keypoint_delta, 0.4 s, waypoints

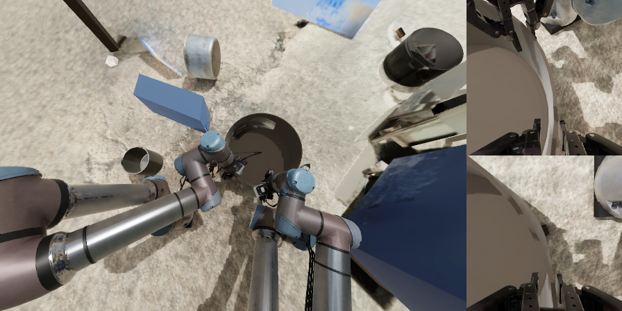R 132 704 30, -18 98 1, -15 -2 -99, 26. L -9 700 88, 26 94 -24, -62 -3 -78, 25. Camera 837, -4 97 26, 100 4 0

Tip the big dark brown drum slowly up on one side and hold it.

R498510500501501504499500495 L502509498498499497504499504
